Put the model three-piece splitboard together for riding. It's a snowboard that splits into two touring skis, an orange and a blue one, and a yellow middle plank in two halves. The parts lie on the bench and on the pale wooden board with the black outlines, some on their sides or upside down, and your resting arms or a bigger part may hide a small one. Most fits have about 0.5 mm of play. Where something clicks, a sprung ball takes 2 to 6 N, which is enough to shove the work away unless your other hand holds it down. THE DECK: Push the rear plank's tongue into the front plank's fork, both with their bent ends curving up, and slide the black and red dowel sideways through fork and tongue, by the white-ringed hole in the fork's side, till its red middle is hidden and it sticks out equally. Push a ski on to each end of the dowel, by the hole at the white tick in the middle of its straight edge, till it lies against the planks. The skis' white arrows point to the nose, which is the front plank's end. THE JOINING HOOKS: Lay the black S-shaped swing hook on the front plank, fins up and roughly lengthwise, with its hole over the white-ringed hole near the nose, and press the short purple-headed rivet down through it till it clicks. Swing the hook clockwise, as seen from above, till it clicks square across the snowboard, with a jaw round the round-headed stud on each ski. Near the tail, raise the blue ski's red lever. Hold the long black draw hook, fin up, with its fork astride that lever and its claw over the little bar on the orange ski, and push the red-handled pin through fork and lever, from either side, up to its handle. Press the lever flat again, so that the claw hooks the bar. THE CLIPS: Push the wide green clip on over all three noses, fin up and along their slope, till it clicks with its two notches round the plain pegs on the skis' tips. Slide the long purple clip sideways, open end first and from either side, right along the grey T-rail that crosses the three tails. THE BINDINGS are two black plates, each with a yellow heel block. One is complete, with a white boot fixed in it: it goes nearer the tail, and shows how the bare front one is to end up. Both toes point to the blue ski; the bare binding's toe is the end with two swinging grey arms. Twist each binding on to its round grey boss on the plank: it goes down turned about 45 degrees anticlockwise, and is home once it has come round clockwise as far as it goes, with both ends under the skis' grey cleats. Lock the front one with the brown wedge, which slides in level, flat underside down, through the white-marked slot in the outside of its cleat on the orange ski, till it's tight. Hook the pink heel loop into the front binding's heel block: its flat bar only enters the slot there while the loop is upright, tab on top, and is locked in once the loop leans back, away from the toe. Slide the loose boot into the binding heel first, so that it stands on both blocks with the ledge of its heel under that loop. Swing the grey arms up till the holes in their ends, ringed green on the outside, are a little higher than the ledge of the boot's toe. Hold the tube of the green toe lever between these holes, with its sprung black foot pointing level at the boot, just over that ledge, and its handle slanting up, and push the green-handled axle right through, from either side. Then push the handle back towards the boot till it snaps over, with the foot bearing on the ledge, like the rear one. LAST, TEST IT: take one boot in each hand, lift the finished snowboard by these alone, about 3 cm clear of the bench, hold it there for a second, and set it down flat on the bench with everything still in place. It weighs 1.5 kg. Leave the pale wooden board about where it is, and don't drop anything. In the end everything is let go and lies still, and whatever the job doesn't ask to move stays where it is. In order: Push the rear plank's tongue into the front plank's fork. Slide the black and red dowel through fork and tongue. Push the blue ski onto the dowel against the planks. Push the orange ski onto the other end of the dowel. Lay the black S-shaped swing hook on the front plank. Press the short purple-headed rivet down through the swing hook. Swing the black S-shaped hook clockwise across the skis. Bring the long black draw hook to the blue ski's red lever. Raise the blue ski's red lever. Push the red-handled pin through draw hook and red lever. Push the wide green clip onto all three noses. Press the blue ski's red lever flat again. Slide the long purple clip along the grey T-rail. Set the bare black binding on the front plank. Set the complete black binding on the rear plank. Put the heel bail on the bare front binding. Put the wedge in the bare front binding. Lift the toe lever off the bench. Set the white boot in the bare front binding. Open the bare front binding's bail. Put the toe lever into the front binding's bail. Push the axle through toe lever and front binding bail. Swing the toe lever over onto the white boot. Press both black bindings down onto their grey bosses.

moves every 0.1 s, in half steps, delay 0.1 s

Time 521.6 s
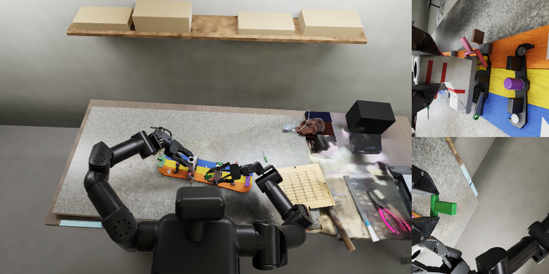C558 R501793375402517486480456588032e594771310 L482807401572565476521513597040e394726353

L500504500
L500506500
L502506500
L502506500
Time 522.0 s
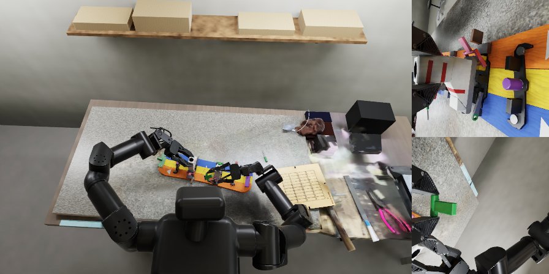C558 R501793375402517486480456588032e594771310 L482807401573564476521513597040e394727353

L502506498
L500508498
L500506496
L497506492
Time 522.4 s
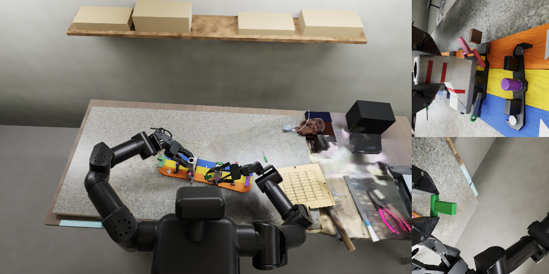C558 R501793375402517486480456588032e594771310 L482808401573564476521513597040e394727352

L497504490
L497502490
L497502492
L497500492
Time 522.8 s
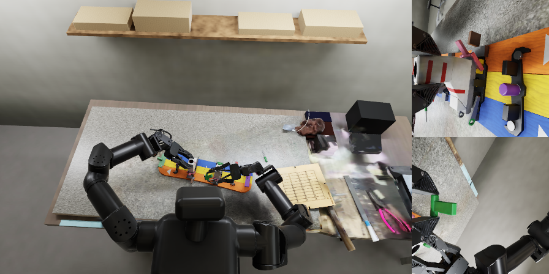C558 R501793375402517486480456588032e594771310 L482809400572564475521513597040e393727352

L497500490
L497500490
L498500494
hold
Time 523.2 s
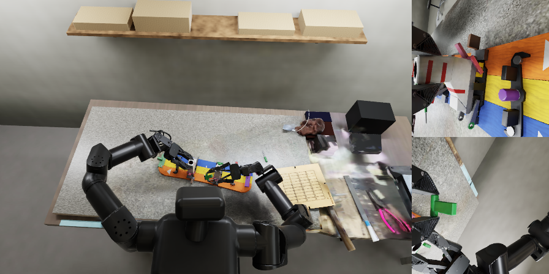C558 R501793375402517486480456588032e594771310 L482809398573564476521513597040e392727351

hold
hold
L500502498500500500514
L500502500500500500514
L500500500500500500513
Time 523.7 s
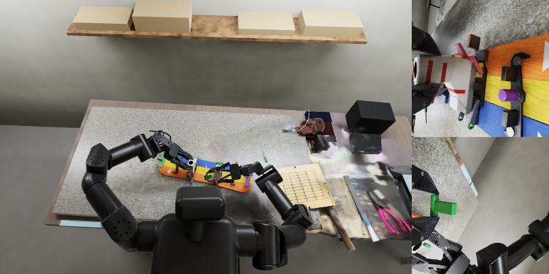C558 R501793375402517486480456588032e594771310 L482809398573564476521513597044e392727351

L498502500500500500506
hold
hold
hold
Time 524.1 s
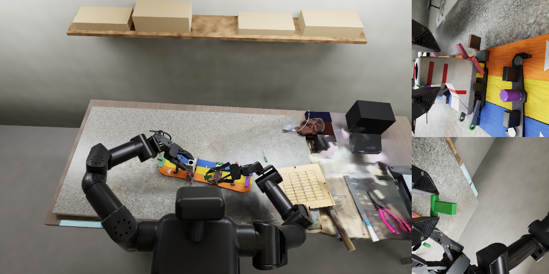C558 R501793375402517486480456588032e594771310 L482809398573564476521512597053e392726351

hold
L494492502
L490480505
L489472509
L489470509
L491468509
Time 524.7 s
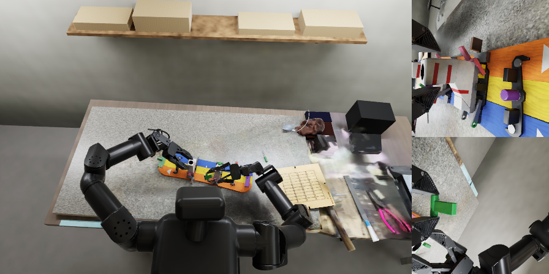C558 R501793375402517486480456588032e594771310 L480806398572564475521513597053e390725350

L491468511
L491466511
L491468511
L495478508
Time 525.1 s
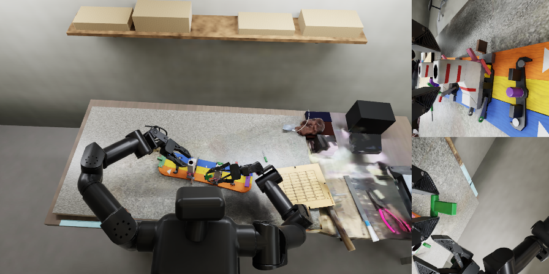C558 R501793375402517486480456588032e594771310 L477800399572564475521513597053e389723349

L500490504
L502496502
L502496502
L502496502
L502496502
L502496502
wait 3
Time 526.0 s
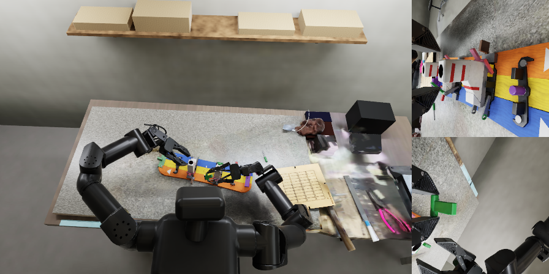C558 R501793375402517486480456588032e594771310 L477798400572564475521513597053e388721349

hold
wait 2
L503494508498484506500
L505486514495470512500
L507478512495466512500
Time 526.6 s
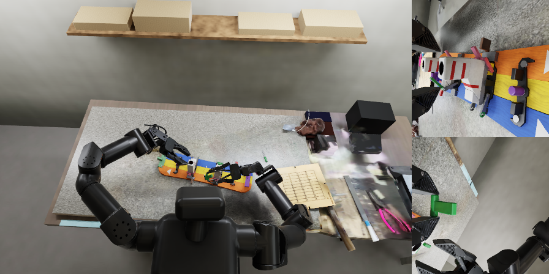C558 R501793375402517486480456588032e594771310 L477798401572566481512515598053e388720348

L507480514497466512500
L507484514497468514500
L509484513497468514500
L511486513497466514500
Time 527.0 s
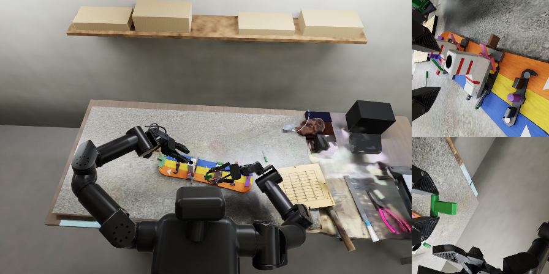C558 R501793375402517486480456588032e594771310 L478796405568573497485519597053e386715347

L511488513497466514500
L511494513497468512500
L511498513495468512500
L511504511495468514500
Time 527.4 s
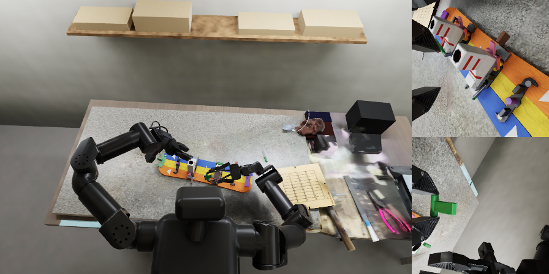C558 R501793375402517486480456588032e594771310 L479795408558581513455519587053e389712349

L511502515495468514500
L511504513495466514500
L511506515497466514500
L511516511495470512500
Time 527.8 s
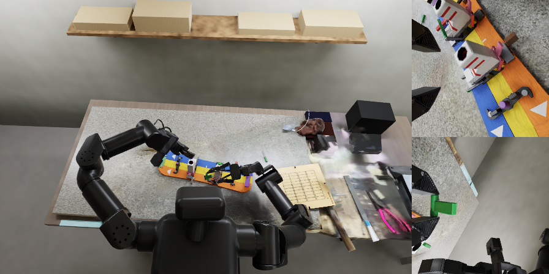C558 R501793375402517486480456588032e594771310 L480795411546586522434516574053e393711352

L509526511495472512500
L504524506497482508500
L506526502496486506500
L502530506496482506500
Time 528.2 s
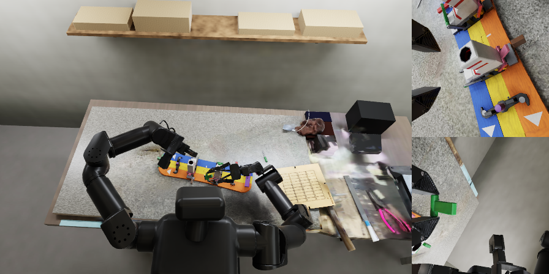C558 R501793375402517486480456588032e594771310 L482798413535589527421512561053e398712356

L504528500496488506500
L502528500496488506500
L504530504496484506500
L504528502496488506500
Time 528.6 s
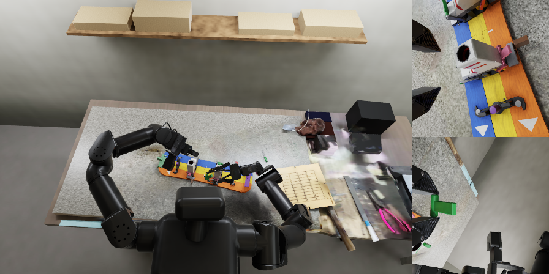C558 R501793375402517486480456588032e594771310 L482803415527591530414510550053e401714358

L504528500496488506500
L504528504498486506500
L504528500496488504500
L502526498496488504500
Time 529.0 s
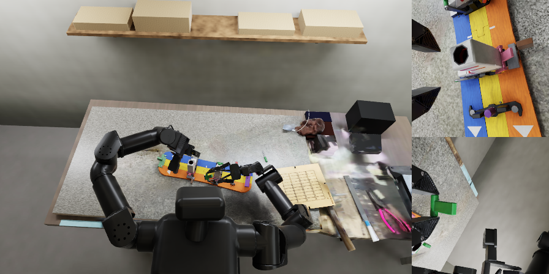C558 R501793375402517486480456588032e594771310 L483806416522593531410507543053e404716359

L502524502498488506500
L504526500496490506500
L504522500496492504500
L502520500498492504500
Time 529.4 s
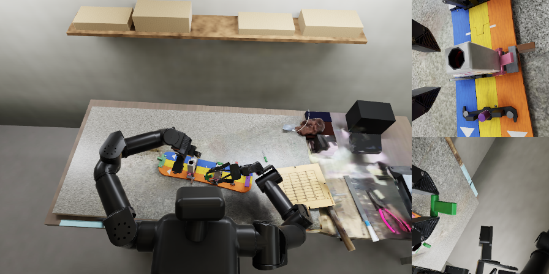C558 R501793375402517486480456588032e594771310 L483810416516594531406505534053e407718361

L502520500498494504500
L502518498498494502500
L502516500498494502500
L500516498498494502500
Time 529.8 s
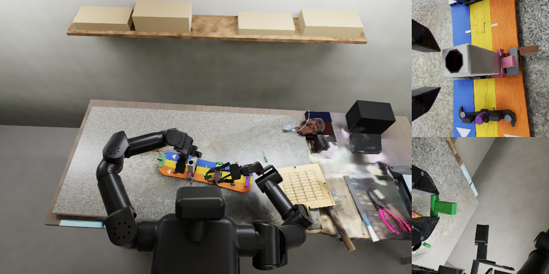C558 R501793375402517486480456588032e594771310 L483813417513594531405503530053e409719361

L502516500498494502500
L500514498
L502512498498498502500
L500514500500496504500
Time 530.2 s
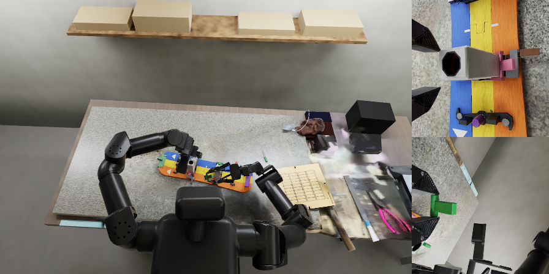C558 R501793375402517486480456588032e594771310 L483814417511595531404503527053e410720362

L502514500500496504500
L502516496498496502500
L502514498498496502500
L500516498498496502500
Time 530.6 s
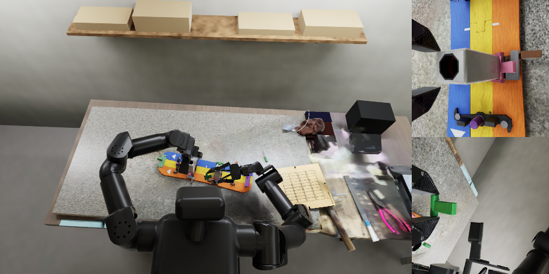C558 R501793375402517486480456588032e594771310 L483816417509595531403501524053e412721362

L502516500498496502500
L500514498
L502508498
L500506498
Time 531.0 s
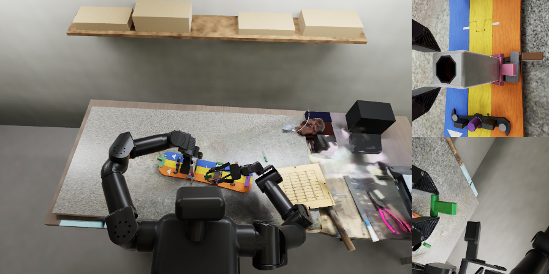C558 R501793375402517486480456588032e594771310 L483818418507595531402500522053e413722362

L500506498
L500506498
L500506498
hold
hold
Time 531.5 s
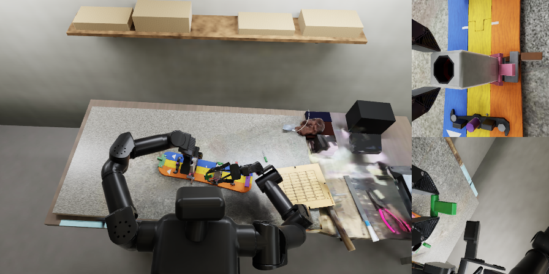C558 R501793375402517486480456588032e594771310 L483818418507595530402500522053e413722363

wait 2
L500510502
L500518504
L500524504
L502526506
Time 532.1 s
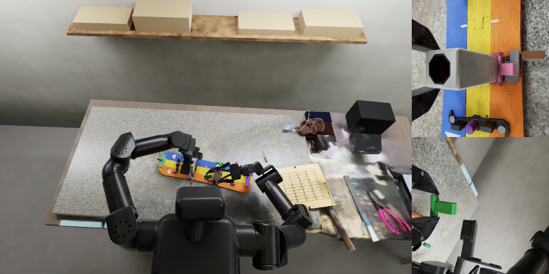C558 R501793375402517486480456588032e594771310 L483820418507595530402500522053e414723363

L502526506
L502526506
L502518504
L502510502
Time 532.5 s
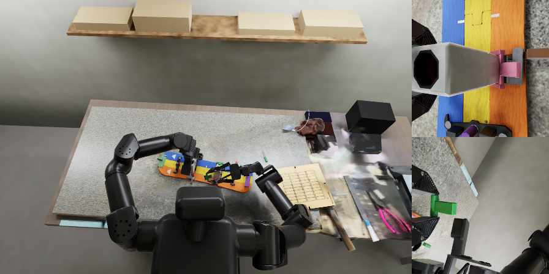C558 R501793375402517486480456588032e594771310 L484825420507595530402500522053e416725363

L502504500500500500460
L500502500500500500460
L500500500500500500460
L500500498500500500460
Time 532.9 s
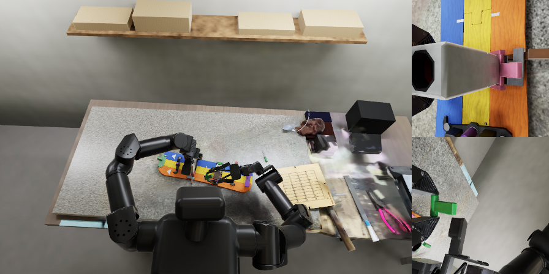C558 R501793375402517486480456588032e594771310 L484826420507595530402500521043e417726363

L500500498500500500460
L500500500500500500460
L498496498512500497490
L498492498524500494490
L498492494528500494490
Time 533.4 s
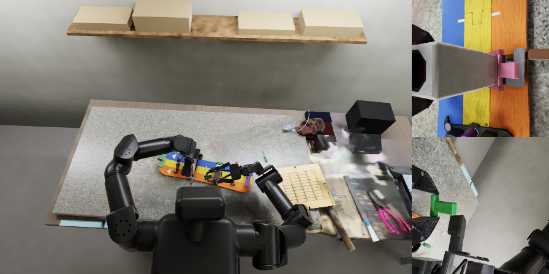C558 R501793375402517486480456588032e594771310 L484825420508593537402500522043e414727362

L498492494528500494490
L497492492528500492490
L495492492528498492490
L495492490528498492490
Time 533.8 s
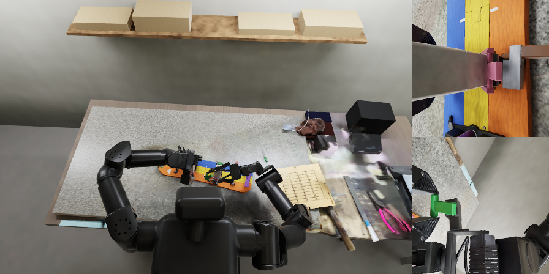C558 R501793375402517486480456588032e594771310 L484823420512582555402499522043e406730359

L495496488530500494490
L500500500500500500490
L500500500500500500490
L501512510
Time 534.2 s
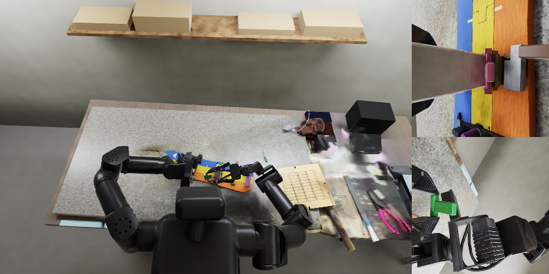C558 R501793375402517486480456588032e594771310 L485819421514573567402499522043e402732356

L501508510
L498506506
L499516516
L499520520
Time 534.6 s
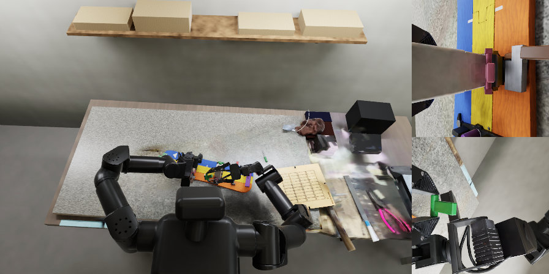C558 R501793375402517486480456588032e594771310 L485819421514574566402499522043e403733357

L502530530
L500532524
L496538506496500502460
L495536492494500502477
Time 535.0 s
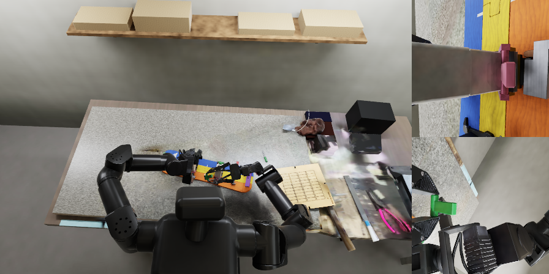C558 R501793375402517486480456588032e594771310 L487820428515571568402500521014e405733358

L491542489494500504495e506512500
L491534485494500504500
L488536477492500505500
L488534479492502505500
